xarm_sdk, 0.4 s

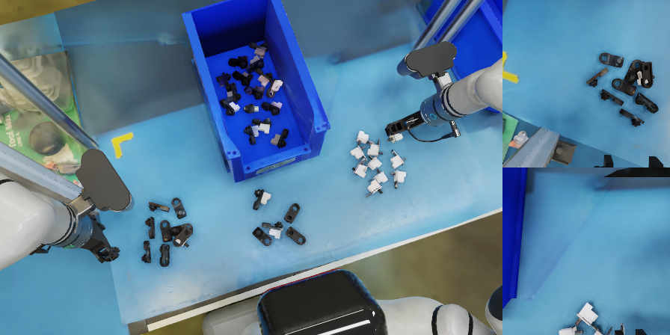R 350 -339 61, 17 13 -98, 7 -99 -12, 16. L 289 277 149, 0 0 -100, -95 -32 0, 44. Camera 134 53 908, 26 -8 -96, -30 -95 0
right.set_servo_cartesian([349.7, -339.3, 61.0, -172.9, -10.3, 2.5])
right.set_gripper_position(219)
left.set_servo_cartesian([288.6, 277.3, 149.4, 179.8, -0.1, -71.1])
left.set_gripper_position(599)

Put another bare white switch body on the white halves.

right.set_servo_cartesian([348.6, -339.3, 39.3, -172.8, -10.2, 2.5])
right.set_gripper_position(0)
left.set_servo_cartesian([288.6, 277.3, 149.4, 179.8, -0.2, -71.1])
left.set_gripper_position(611)
